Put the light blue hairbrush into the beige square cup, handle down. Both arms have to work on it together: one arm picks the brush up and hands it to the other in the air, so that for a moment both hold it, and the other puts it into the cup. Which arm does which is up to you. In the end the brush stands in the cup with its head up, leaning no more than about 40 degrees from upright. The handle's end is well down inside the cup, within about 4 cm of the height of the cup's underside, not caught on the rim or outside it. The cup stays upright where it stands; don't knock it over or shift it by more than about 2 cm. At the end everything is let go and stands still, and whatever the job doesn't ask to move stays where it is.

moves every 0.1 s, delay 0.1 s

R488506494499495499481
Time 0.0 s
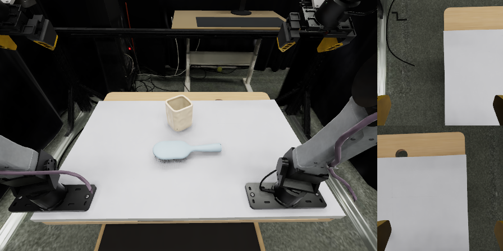C545 R578545370499589546600501500094 L400543365498588547600501502094

R476511488498491498481
R467515483498487497491
R465512482500486496500
R466512482501486495500
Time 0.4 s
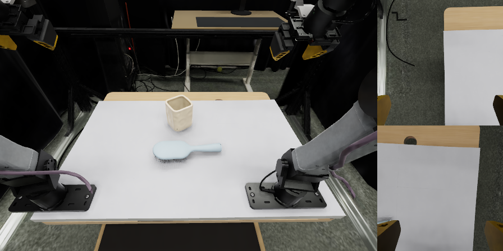C545 R568551366494591541599500514076 L400543365498588547600501502094

R478508488501491497500
R479509488500491497500
R474512487500489496500
R469515484499487496500
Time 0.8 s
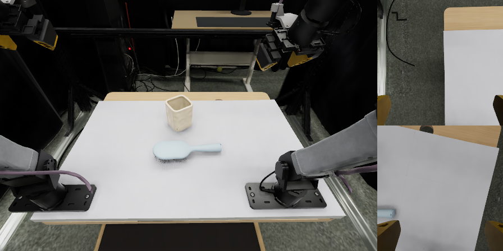C545 R557556360491592537595497531076 L400543365498588547600501502094

R469516483499487496500
R470516484500487496500
R473515486500488496500
R474516486499487496500
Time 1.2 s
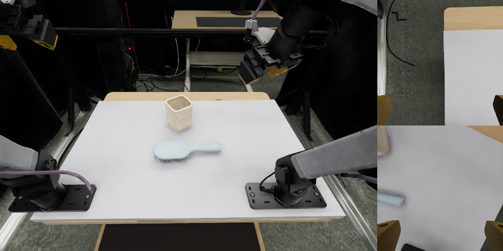C545 R546562354489594532587494548076 L400543365498588547600501502094

R472517486499485496500
R476515488500487497500
R476517488499486496500
R474519487499484496500
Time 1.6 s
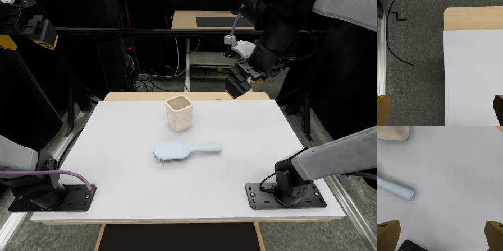C545 R538567350487595528578492562076 L400543365498588547600501502094

R479516490498487496500
R478519489498485495500
R475522489498482495500
R481518491498485496500
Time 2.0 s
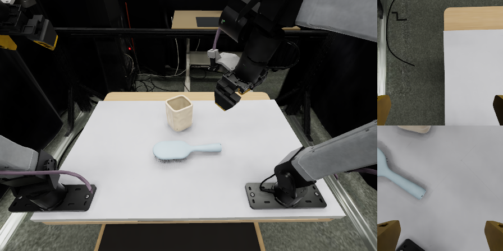C545 R528574346487597522564491576076 L400543365498588547600501502094

R483520491497484495500
R479521490497480496500
R476527487496476495500
R476528487495474494500
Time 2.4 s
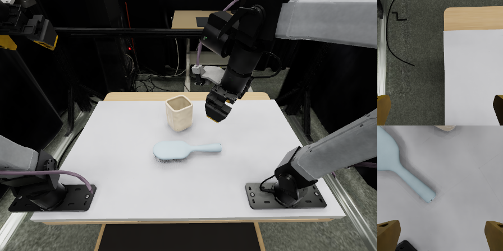C545 R522581343489598517548490587076 L400543365498588547600501502094

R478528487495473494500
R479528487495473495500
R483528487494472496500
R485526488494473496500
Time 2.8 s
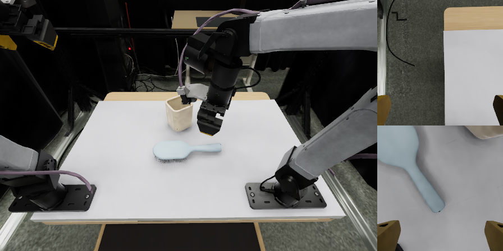C545 R517589341492599511527491596076 L400543365498588547600501502094

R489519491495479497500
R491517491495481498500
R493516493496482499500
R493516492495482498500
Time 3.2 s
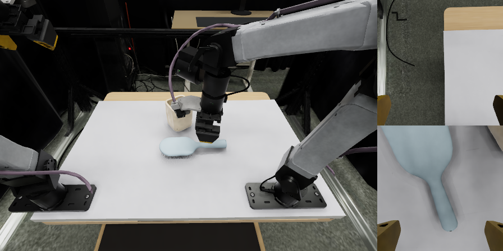C545 R514595340495600506508494600076 L400543365498588547600501502094

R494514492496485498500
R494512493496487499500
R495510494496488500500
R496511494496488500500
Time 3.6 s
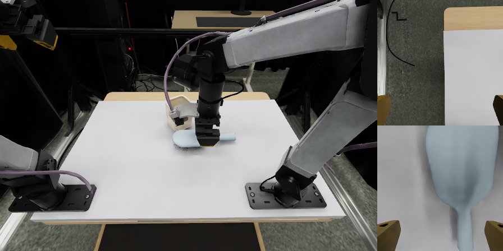C545 R514598339497600503495497600076 L400543365498588547600501502094

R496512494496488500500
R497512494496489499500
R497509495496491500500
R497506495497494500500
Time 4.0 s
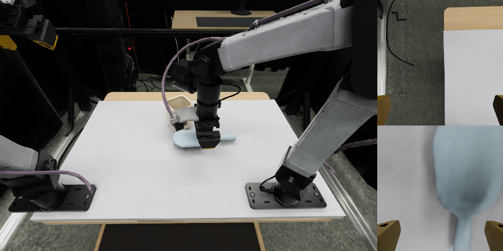C545 R513601339499600501486499599076 L400543365498588547600501502094

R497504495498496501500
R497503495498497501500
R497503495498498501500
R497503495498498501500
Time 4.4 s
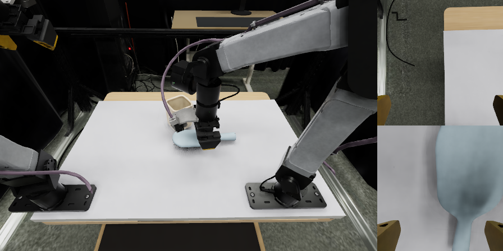C545 R513601339499600501484499599076 L400543365498588547600501502094

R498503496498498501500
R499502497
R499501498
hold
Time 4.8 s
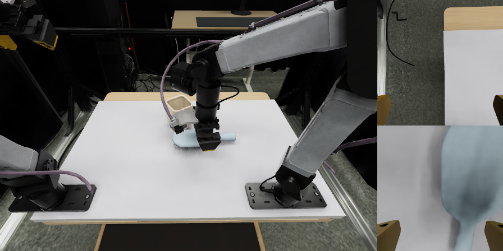C545 R513602338498600499483501598076 L400543365498588547600501502094

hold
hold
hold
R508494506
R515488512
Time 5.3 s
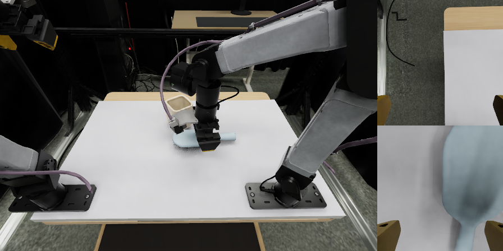C545 R513602338499600498482502598076 L400543365498588547600501502094

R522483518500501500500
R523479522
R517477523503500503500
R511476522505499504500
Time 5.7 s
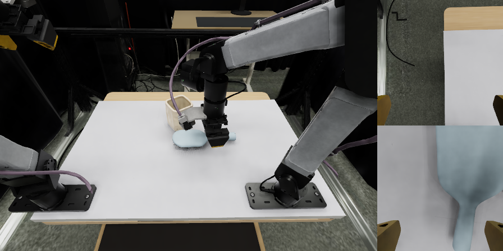C545 R521601341502600495484506599076 L400543365498588547600501502094

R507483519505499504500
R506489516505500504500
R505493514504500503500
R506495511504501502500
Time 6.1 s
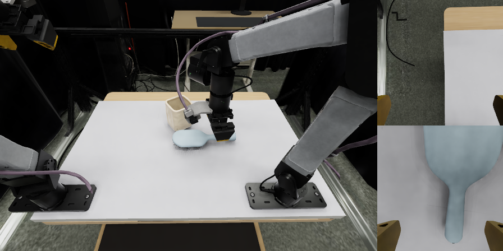C545 R524599345501600495483505598076 L400543365498588547600501502094

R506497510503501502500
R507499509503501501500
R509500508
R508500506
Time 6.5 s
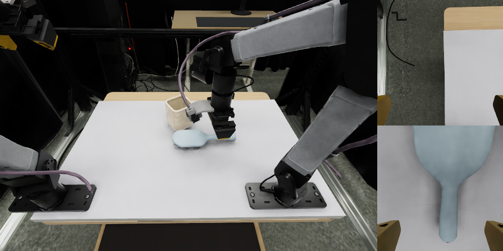C545 R525601347500600496483504598076 L400543365498588547600501502094

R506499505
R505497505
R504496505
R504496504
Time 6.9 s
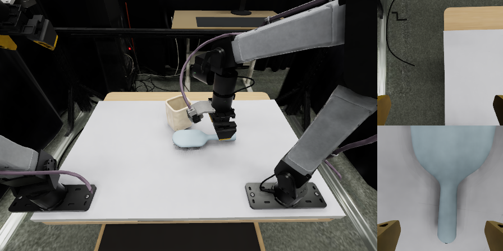C545 R525601347500600496483504598076 L400543365498588547600501502094

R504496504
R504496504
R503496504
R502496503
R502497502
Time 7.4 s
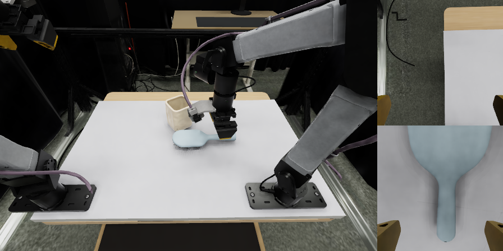C545 R526601348499600497484503599076 L400543365498588547600501502094

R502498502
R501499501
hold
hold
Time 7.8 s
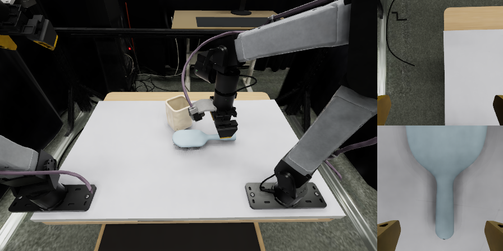C545 R526600348499600498484502599076 L400543365498588547600501502094

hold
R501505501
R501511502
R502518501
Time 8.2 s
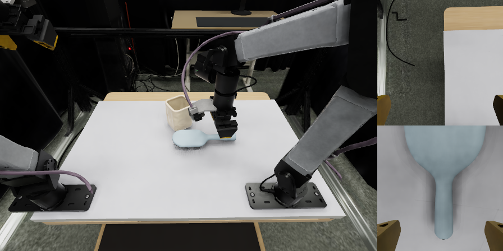C545 R526601349499600499484500599076 L400543365498588547600501502094

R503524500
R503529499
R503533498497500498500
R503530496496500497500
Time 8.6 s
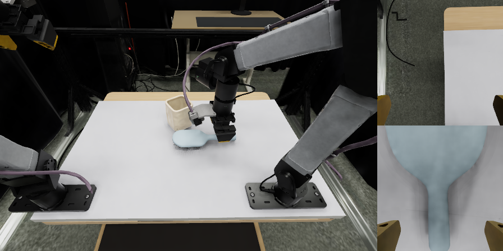C545 R526609350497600501484499599076 L400543365498588547600501502094

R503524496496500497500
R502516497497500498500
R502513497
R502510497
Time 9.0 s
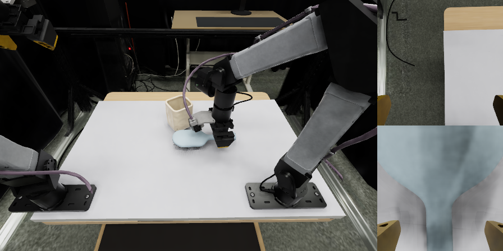C545 R526613349498600500484499599076 L400543365498588547600501502094

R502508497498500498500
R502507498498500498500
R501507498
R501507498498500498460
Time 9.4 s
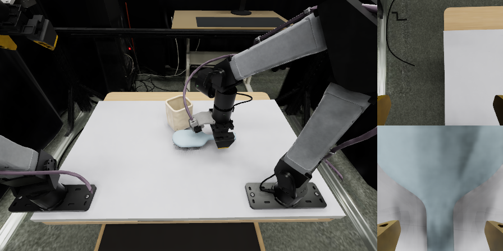C545 R526613349498600500484500599076 L400543365498588547600501502094

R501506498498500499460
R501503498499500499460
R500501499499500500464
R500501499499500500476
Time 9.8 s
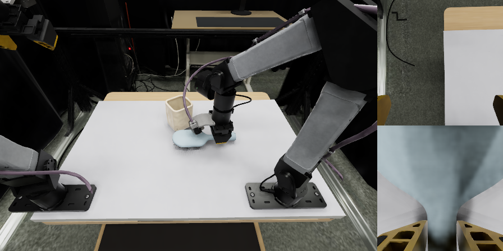C545 R527615349499600499484501599024 L400543365498588547600501502094

R500501500499500500478
R500500500499500500478
R500500500499500500478
R499488499499500502490 L512498494502504499500
R498476499499500505490 L525495487503507498500
R494467501499499510490 L536492481505510496500
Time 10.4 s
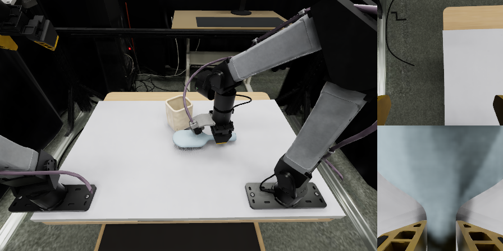C545 R529614347502600495485505599024 L403544364500588547600501498094

R486458507502499517490 L540489478507511495500
R480454510503498521490 L542490477506511494500
R482463507502498517490 L531494483504508494500
R482466505501497517490 L531495484503508494500
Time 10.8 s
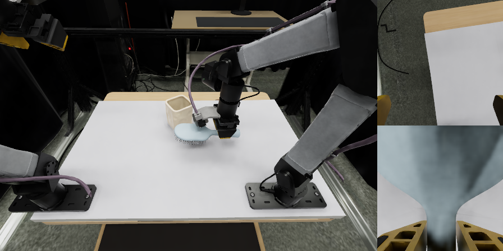C545 R528606348491599494484505599024 L415540358508584553599499485094

R482466502501498518490 L535496482503510494500
R481461503501498520490 L541494479505512493500
R482465504502498517490 L528494484504508494500
R481466504502498518490 L527494485504507494500
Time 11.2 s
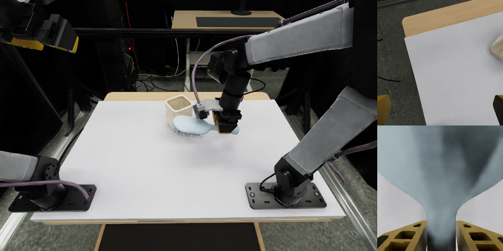C545 R525600347479597490483507598024 L427538352520581555596495471094

R481466501501498519490 L532495485504510494500
R480462501501498521490 L537494483505511494500
R477459501501497523490 L536493481507511494500
R475458500501497524490 L535494482507511494500
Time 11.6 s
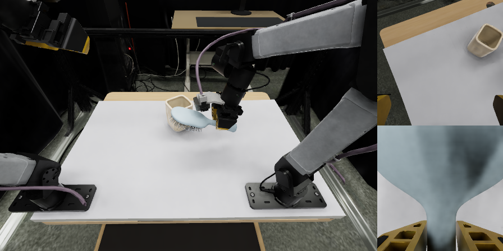C545 R523595347468594487482507598024 L439537347534577555590492456094

R477461499501498522490 L528496485505509495500
R475460498501498524490 L528496486505510495500
R473458497500498525490 L532497486506512494500
R476461497501498522490 L524498488505509495500
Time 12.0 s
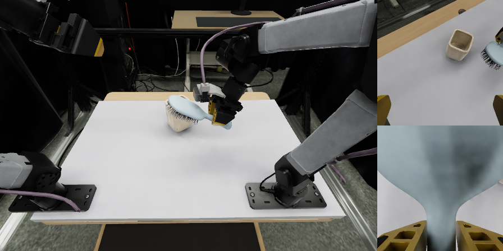C545 R518590346454587484481508598024 L451535342547570553580490441094

R474460496500497524490 L523498488505511495500
R472458496500498526490 L528497488507513495500
R467455495500498529490 L532498486509518494500
R465454493499498530490 L531500486509519494500
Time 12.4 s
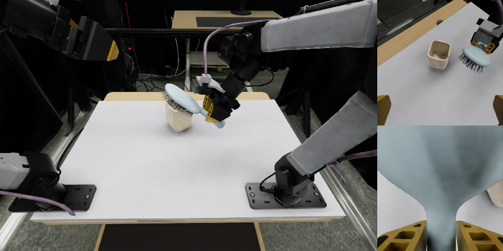C545 R511583345437575482478504597024 L463534338562561550568490427094

R465457488497498530490 L528501488509521495500
R466461483494497529490 L528501486509524495500
R476470480492497521490 L519502488506519497500
R478473479491497518490 L515502488506518497500
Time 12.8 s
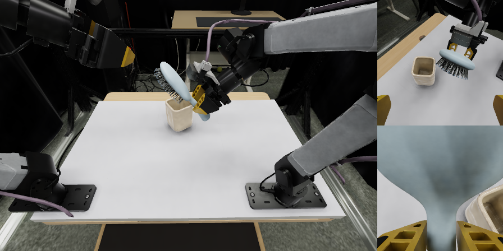C545 R503577345422560482477500597024 L470535337572555543555493417094

R478474482493497518490 L514500489506517496500
R479474482493497518490 L513500491506517495500
R485477482492497514490 L509500492505514497500
R488479482493497512490 L507500493504512497500
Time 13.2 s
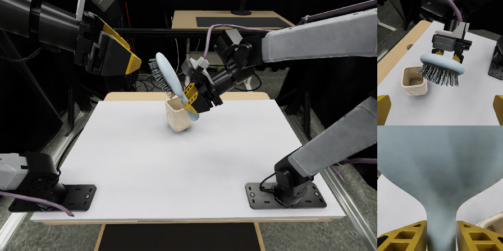C545 R497574344415549480477499597024 L474536336579550536543496410094

R489480483494497511490 L506498494504511497500
R490480483495496510490 L505499495504510497500
R490481484495496509490 L505500495504510497500
R491481485496496510490 L505501495503509497500
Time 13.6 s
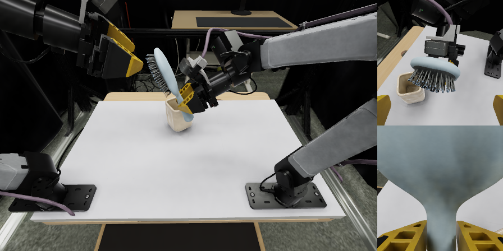C545 R493572343412541479477500597024 L476536335583546530535498406094

R491482485496497509490 L504500495503509498500
R493483485496497508490 L503499496503508498500
R496484486496496506490 L502499497502506498500
R499485487497496505490 L502500497501505499500
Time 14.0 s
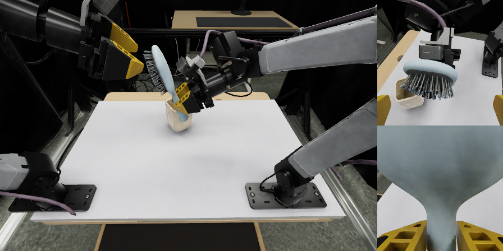C545 R491571342410538478477501597024 L477536335585545527531499405094

R499485488498496505490 L501500497501504499500
R499486489499497505490 L501500498501503499500
R499486489499497504490
R500488491499497504490
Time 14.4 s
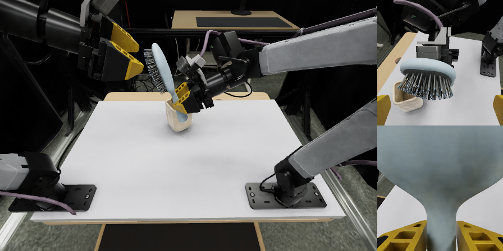C545 R491570341409535477476502597024 L477536334586544525528500404094

R500492494500498503490
R500496497
R500498499
hold
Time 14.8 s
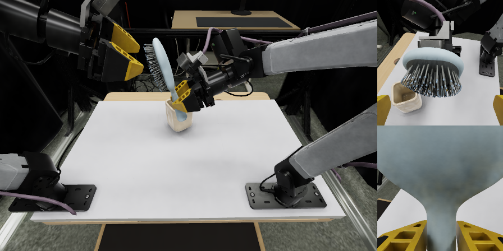C545 R491567339409533475474502597024 L477536334586544525528500404094

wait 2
L510504506500501500500
L518508511500502500500
L522513513498503501500
L516514507497503502500
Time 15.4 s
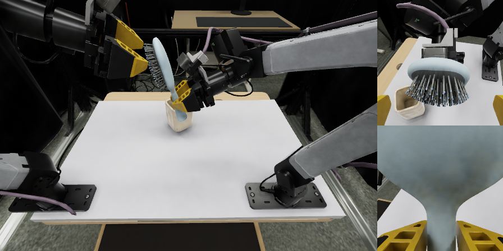C545 R491567339409533475474502597024 L482537338587543525527500404094

L515514503497502502500
L514507500
L515508500
L513510502
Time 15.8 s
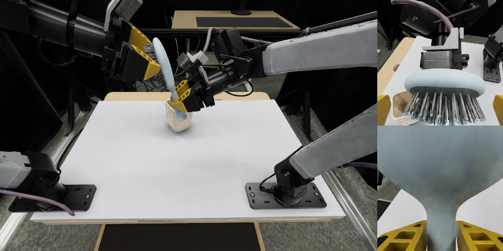C545 R491567339409533475474502597024 L485539339588542523525501403094

L511510503
L510509503
L510509503498499502500
L510509503498499502500
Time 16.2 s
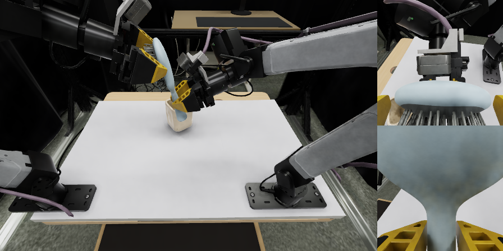C545 R491567339409533475474502597024 L488540340588542522524501403094

L509508503
L507506502
L504506501498498502500
L503505501
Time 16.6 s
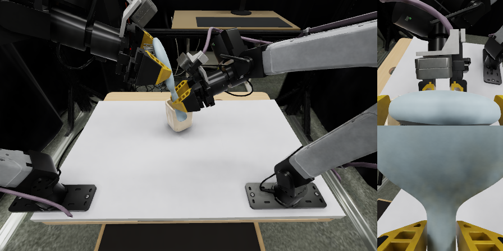C545 R491567339409533475474502597024 L490541340588543521523501403094

L503504501
L503504501498499501460
L502503501499499501460
L501502501499499501460
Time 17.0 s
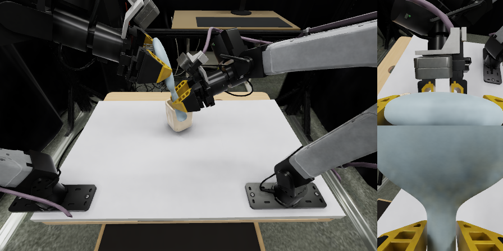C545 R491567339409533475474502597024 L490542340588543521523500403070

L501501501499499500460
L501501501499499500460
L501501501499499500460
hold
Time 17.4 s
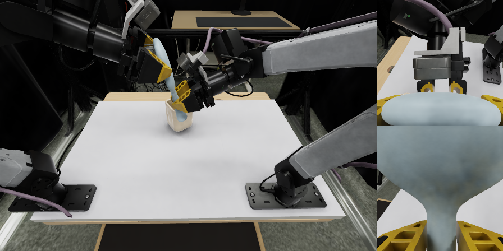C545 R491568339409533475474502597028 L490542340587544521524499403070

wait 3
R499500500500500500536
R499500500500500500536
R500500500500500500526
L499496497502502499490
L499495496503503499490
